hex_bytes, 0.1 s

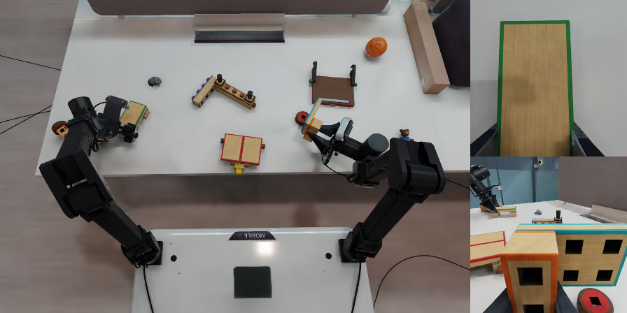R 253 805 403, -88 1 48, 48 0 88, 31. L -369 864 442, 17 85 49, 94 1 -34, 63. Camera 907, 1 93 36, 100 -1 0

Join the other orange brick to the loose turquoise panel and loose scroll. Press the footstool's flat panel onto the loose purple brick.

800800800800800800FFF800800800800803808BE7
